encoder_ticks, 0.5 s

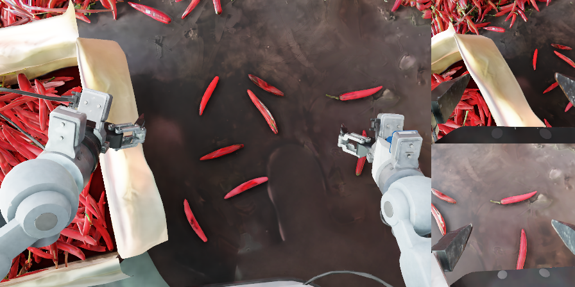R joints -97 62 34 109 38 -35 12, 340 -356 146, 60 -5 -80, -10 -100 -1, 101. L joints 50 -33 14 -134 -89 43 -56, 388 132 335, 56 -21 -80, -36 -93 0, 101. Camera 167 -20 1242, 15 -2 -99, -11 -99 0
941,2756,2439,3291,2478,1647,2188,101,2615,1676,2202,521,1032,2537,1415,101

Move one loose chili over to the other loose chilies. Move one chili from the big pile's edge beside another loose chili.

957,2745,2406,3286,2577,1616,2307,101,2400,1551,2394,637,918,2543,1311,101
